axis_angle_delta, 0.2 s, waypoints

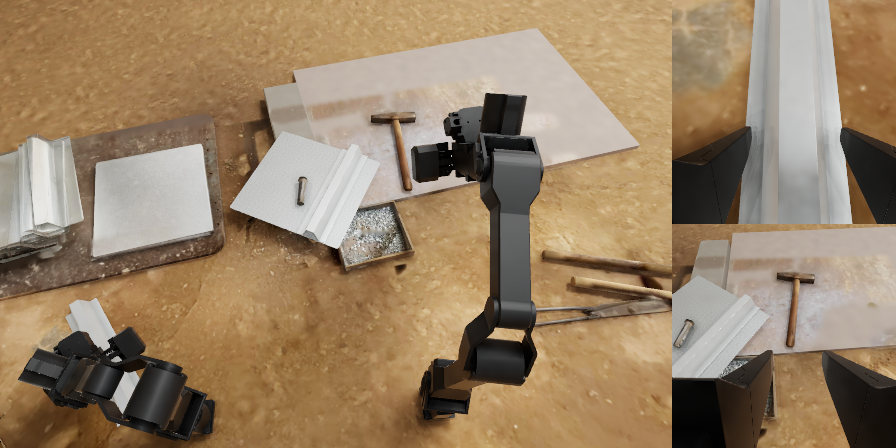R 388 -282 337, 74 8 -67, 10 -99 0, 34. L 138 477 6, 50 36 -79, 58 -81 -1, 62. Camera -119 -40 925, 53 -2 -85, -6 -100 -1

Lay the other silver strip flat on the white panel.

right position: 0.0 0.0 0.0; rotation: -0.78 -0.29 0.56 0.1; gripper: 3.4
left position: 0.0 0.0 -0.1; gripper: 2.0
